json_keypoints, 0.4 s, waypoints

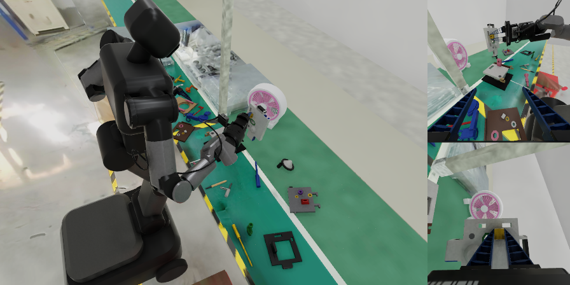R 451 -98 247, 79 60 -13, 18 -3 98, 20. L 220 166 196, 55 -79 -27, -82 -58 1, 101. Camera -130 -892 1081, 31 62 -73, 90 -43 1
{"right": {"points": [356.1, -170.4, 261.9, 447.2, -97.8, 227.1, 454.4, -98.9, 266.4]}, "left": {"points": [154.1, 260.3, 228.9, 171.1, 130.9, 196.8, 269.8, 200.8, 195.0]}}

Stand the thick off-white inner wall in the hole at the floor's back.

{"right": {"points": [307.0, -73.9, 256.2, 404.6, -4.4, 244.2, 405.4, -5.0, 264.1]}, "left": {"points": [154.1, 260.0, 228.8, 171.0, 130.6, 196.8, 269.8, 200.5, 195.0]}}
